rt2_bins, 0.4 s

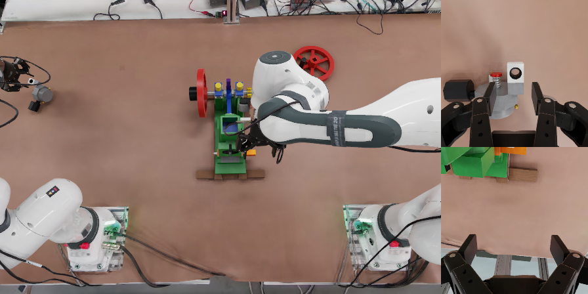R 199 -73 233, -38 2 -93, 8 -100 -5, 88. L 590 858 105, 30 4 -95, 88 -40 26, 46. Camera -47 30 1042, 33 2 -94, -1 -100 -3

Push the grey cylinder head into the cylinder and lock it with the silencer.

0 132 144 145 115 93 172 0 128 128 128 128 128 128 121
